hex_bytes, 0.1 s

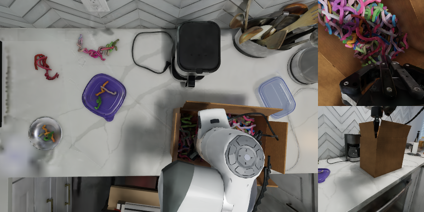R 142 717 -82, -2 100 -1, -64 -2 -77, 5. Camera 967, 3 100 3, 100 -3 0

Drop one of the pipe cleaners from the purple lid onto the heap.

80080080080080B803FFF
